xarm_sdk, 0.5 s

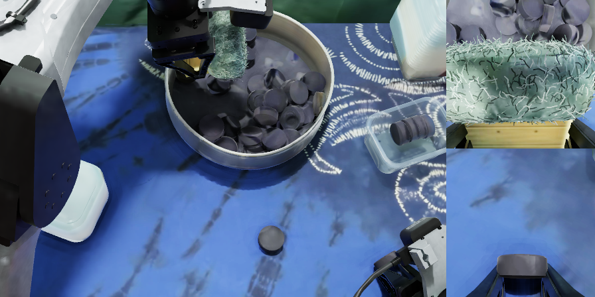R 145 -256 16, 62 35 -70, 50 -87 0, 30. L 390 -9 153, -1 -25 -97, -100 -2 2, 68. Camera 1 0 715, 41 -6 -91, -3 -100 5
right.set_servo_cartesian([145.2, -256.4, 16.0, 179.7, -45.7, 30.2])
right.set_gripper_position(260)
left.set_servo_cartesian([389.9, -9.2, 152.6, 179.0, -14.6, -88.5])
left.set_gripper_position(590)

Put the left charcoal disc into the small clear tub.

right.set_servo_cartesian([187.7, -233.5, 72.0, 158.6, -42.2, 55.3])
right.set_gripper_position(0)
left.set_servo_cartesian([389.8, -9.1, 152.5, 178.9, -14.7, -88.5])
left.set_gripper_position(241)
